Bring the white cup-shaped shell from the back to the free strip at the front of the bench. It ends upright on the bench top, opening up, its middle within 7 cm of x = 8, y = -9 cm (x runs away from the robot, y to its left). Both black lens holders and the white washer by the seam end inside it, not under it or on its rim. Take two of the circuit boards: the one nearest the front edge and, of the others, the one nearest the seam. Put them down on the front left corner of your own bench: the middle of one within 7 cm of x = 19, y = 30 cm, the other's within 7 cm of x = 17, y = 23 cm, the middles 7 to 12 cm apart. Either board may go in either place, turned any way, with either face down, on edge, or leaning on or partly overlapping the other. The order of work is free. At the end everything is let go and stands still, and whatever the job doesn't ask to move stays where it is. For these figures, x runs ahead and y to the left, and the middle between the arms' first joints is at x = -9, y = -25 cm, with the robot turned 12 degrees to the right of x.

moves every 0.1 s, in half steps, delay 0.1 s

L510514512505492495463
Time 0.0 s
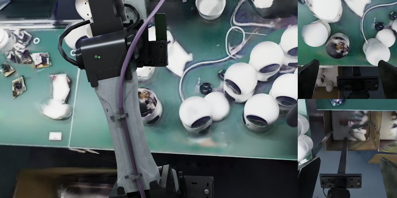C572 R656690318511588546599493489087 L458687326502585552600502493087

L521528522510484491463
L534542538518474487478
L544538550529466485500
L531512546533470487500
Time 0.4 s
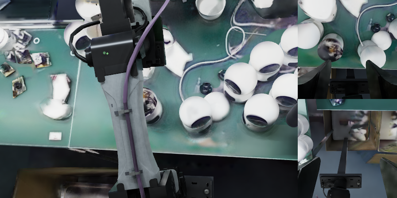C572 R656690318511588546599493489087 L461696327503586551600497499051

L529510556537464486500
L532514564539460486500
L528512551531468487500
L531512558533464485500
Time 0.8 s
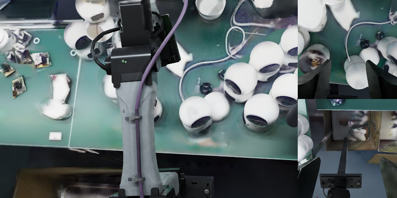C572 R656690318511588546599493489087 L468705332500581559598489514051

L530512566537458484500
L528510553533466487500
L529510558535464485500
L528508565539460482500
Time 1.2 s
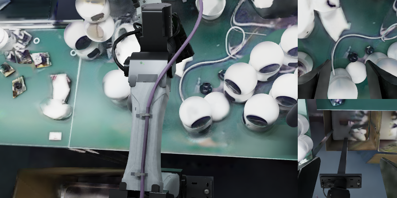C572 R656690318511588546599493489087 L473712338495576565594482528051

L526504553535466485500
L527506557537462484500
L530506566539458482500
L525504557535466485500
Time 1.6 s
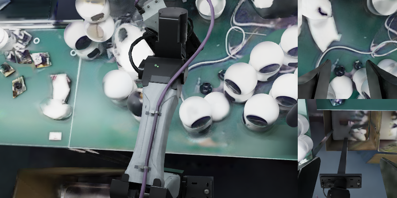C572 R656690318511588546599493489087 L478719343489569571588473539051

L527512559533462483500
L529520568535458482500
L525520557529464485500
L527524557531462483500
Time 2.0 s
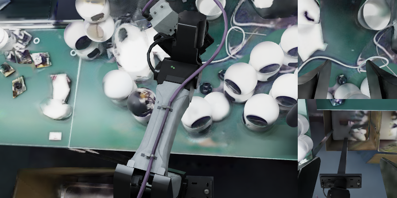C572 R656690318511588546599493489087 L484726349482563575580464549051

L526518561535458482500
L526514553531464483500
L524516551529466485500
L518508548529466485500
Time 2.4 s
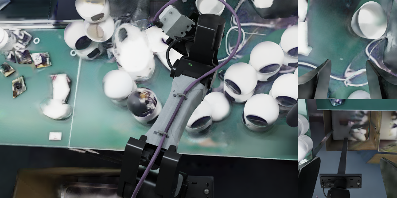C572 R656690318511588546599493489087 L488732354476558578571456555051

L519510546529468485500
L516512537524472488500
L511508530522474489500
L510502528520478491500
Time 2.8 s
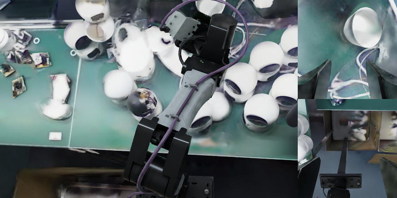C572 R656690318511588546599493489087 L492736359469553579560447559051

L508500524517482493500
L507500521515484492500
L507498519515484494500
L509500520515486494500
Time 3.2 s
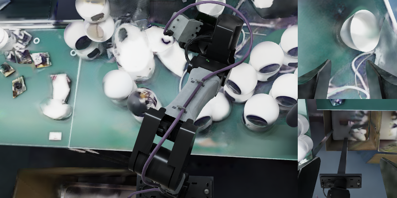C572 R656690318511588546599493489087 L493738361466551579555443561051

L509500520515486496500
L505494517513488496500
L502488512511490498500
L502484512511492498500
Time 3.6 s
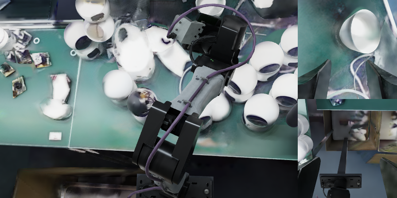C572 R656690318511588546599493489087 L494741362463549579552440561051

L502484512510494500500
L502484511508496499500
L502486511506496499500
L503490509
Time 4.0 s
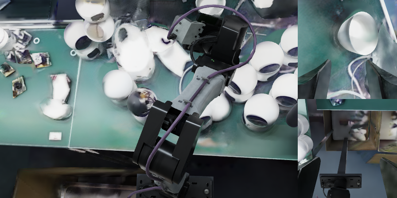C572 R656690318511588546599493489087 L494740362462548579550439561051

L503492507
L503492505
L501494504
L502496502
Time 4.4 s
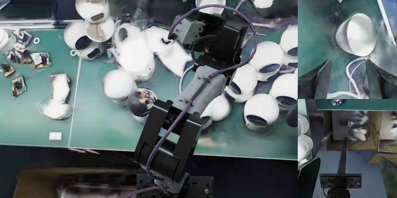C572 R656690318511588546599493489087 L494739363461547579550438561051

hold
hold
hold
L487508520500496500500
L473516542498490502500
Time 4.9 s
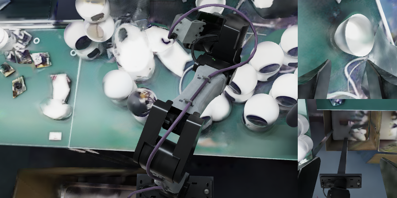C572 R656690318511588546599493489087 L494739364461546580550438560051

L467528555496488501500
L459534554495486503500
L464526533496490501500
L474528524495494503500
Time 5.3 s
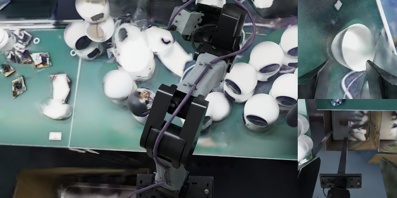C572 R656690318511588546599493489087 L492744372457548577547439564051

L480526521496494501500
L480528525496494501500
L479524517496494501500
L478520513496496501500
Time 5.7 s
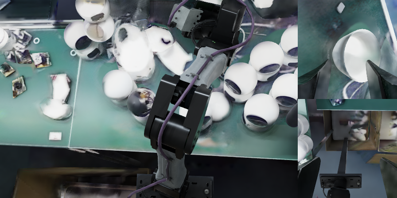C572 R656690318511588546599493489087 L491747375455549575546441566051

L480516511
L480518513496496501500
L482522513496496501500
L482522513496496501500
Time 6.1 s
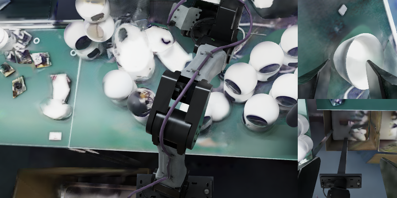C572 R656690318511588546599493489087 L490749376454549574546441567051

L480522511495496503500
L480518509496496501500
L481512505
L481508503
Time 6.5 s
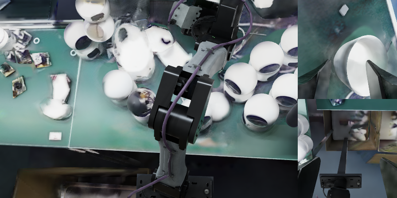C572 R656690318511588546599493489087 L490751378454549574546442568051

L482508501
L484508501
L484508501
L486508500
L492506499
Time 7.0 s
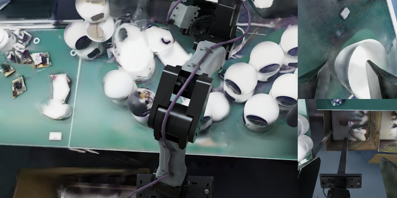C572 R656690318511588546599493489087 L488751378453550573545442568051

L498504498
L500504498
L500504498
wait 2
L500502498498500502494
L500502498498500502494
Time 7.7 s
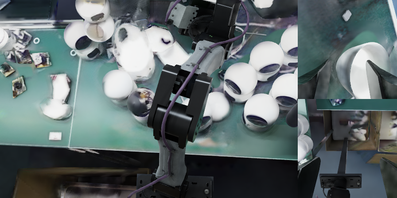C572 R656690318511588546599493489087 L488751378452550573545443569049

L500502498498500502489
L500502498498500500489
L500502498498500500489
L500502498498500500489
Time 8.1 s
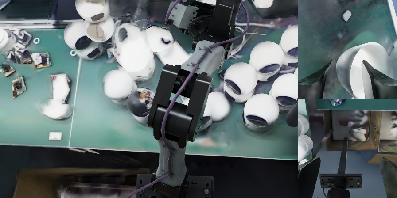C572 R656690318511588546599493489087 L488752378452550573545443569036

L500502498498500502489
L501502496498500502489
L500502498498500500489
L500502498500500500489
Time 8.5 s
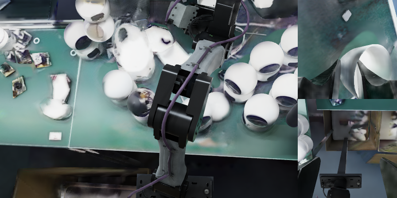C572 R656690318511588546599493489087 L488752378452550572545443569019

L500500498500500500490
L502500500500500500492
L502500500500500500494
L502500500500500500495
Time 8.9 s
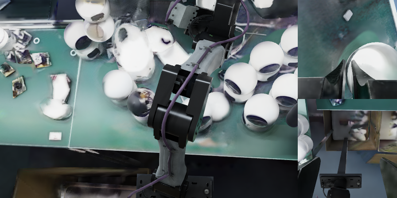C572 R656690318511588546599493489087 L488752378452550572545444569007

L502498500502500500495
L502498500502500500495
L502498500502500500504
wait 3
L488488476502500498490
L476478449
L478476450
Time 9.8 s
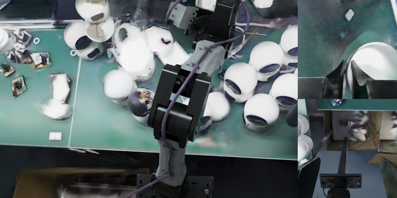C572 R656690318511588546599493489087 L487753376452551571545444570007

L476458439
L474450439509500497495
L468446422509500497495
L477452445509500497495
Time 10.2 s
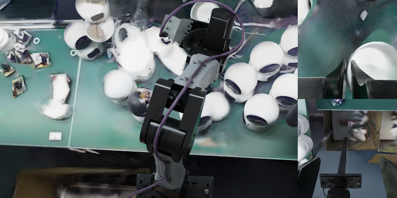C572 R656690318511588546599493489087 L483749365452551571545445570007

L480436438508504499495
L479426417504510503495
L483408396496524512495
L495394394491536517495
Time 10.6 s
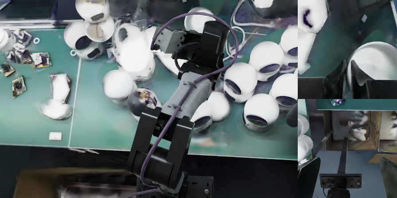C572 R656690318511588546599493489087 L479737355453547575546441566007

L507400396484546524495
L519420388475552528495
L526444379468554531495
L528448377470556532495
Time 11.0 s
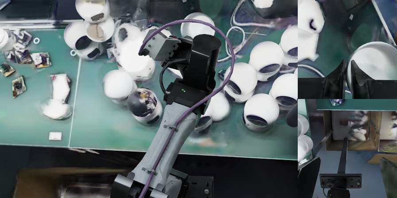C572 R656690318511588546599493489087 L480719341464545582563447557007

L529456383475552528495
L525468387478548525495
L521482396480542521495
L519496398480538521495
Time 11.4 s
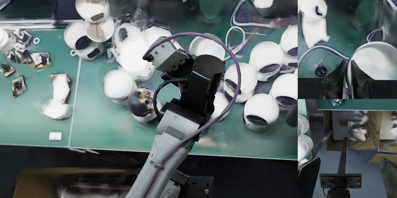C572 R656690318511588546599493489087 L484711326477548585580460544007

L519500396483538519495
L520500394485536518495
L513502395487532518495
L507504398489528520495
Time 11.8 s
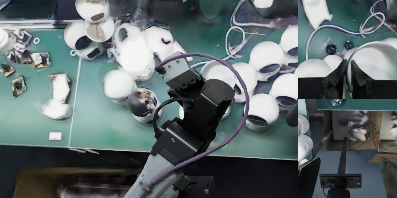C572 R656690318511588546599493489087 L490712312492553584591470528007

L501506399489524520495
L488504427491512515495
L481510432494512513495
L481518430493514515495
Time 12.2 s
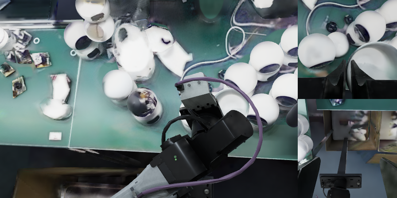C572 R656690318511588546599493489087 L494713299499557582597479515006

L486514439496514512495
L482532448496508510495
L474544459499498508495
L475570467501496506495
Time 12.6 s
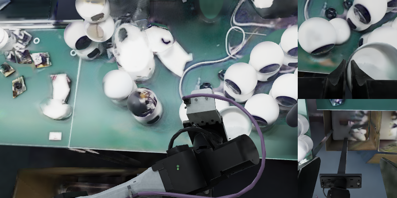C572 R656690318511588546599493489087 L496716290507559581598481505006

L471590479501494506495
L469590491501490506495
L478582498504492501495
L492570501505496495495
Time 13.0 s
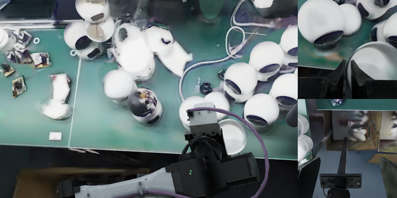C572 R656690318511588546599493489087 L493731287502561579599489506006

L497562504505496493495
L501542504505498493495
L505532505508498491495
L503530505507498493495
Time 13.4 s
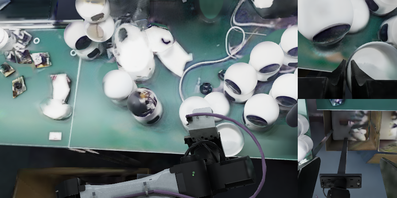C572 R656690318511588546599493489087 L493739287502561579599487507006

L499532504505498495495
L497524504505498497495
L495522503
L495522503
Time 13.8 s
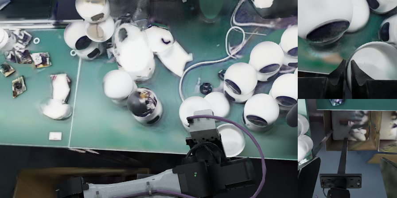C572 R656690318511588546599493489087 L494742287503560580599485507006

L493524503
L493524503
L493524503
L491518503
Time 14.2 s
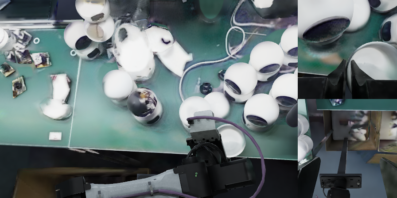C572 R656690318511588546599493489087 L494745287504560580599485507006

L491514503
L491510503
L489510502
L489510502
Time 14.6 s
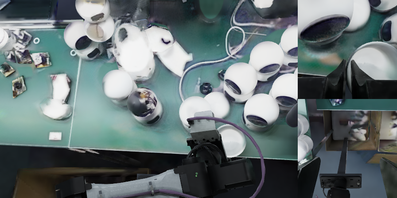C572 R656690318511588546599493489087 L494746287504560580598484507006

L489510502
L491506503
L496502501
hold
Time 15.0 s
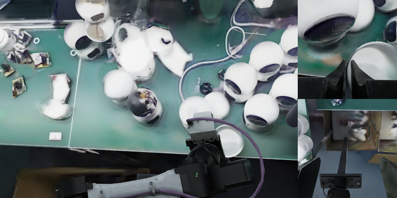C572 R656690318511588546599493489087 L493747287502559580599486508006

hold
hold
hold
hold
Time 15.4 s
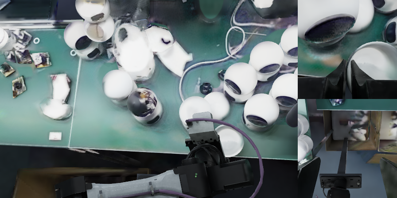C572 R656690318511588546599493489087 L493747287503559581599485508006

L500500500500500500540
L500500500500500500540
L500500500500500500533
L500500500500500500506
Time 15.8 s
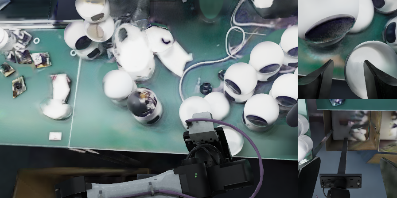C572 R656690318511588546599493489087 L493747287503559581599485508046

hold
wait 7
L496470499
L492442499
L492402499491498494500
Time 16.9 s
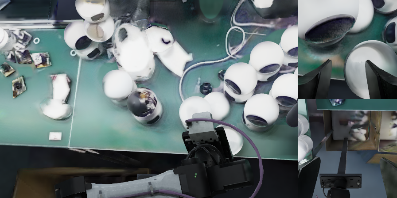C572 R656690318511588546599493489087 L493745287503558581598484508049

L488378498483496493500
L482390499474494496500
L476418498467498501500
L479454505463504504500
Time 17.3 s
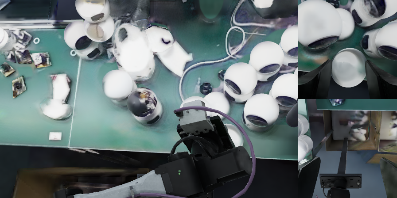C572 R656690318511588546599493489087 L493724291504561579594471516049

L488472512461508502500
L497484530460512495500
L512482549462516486500
L527480543473520481500
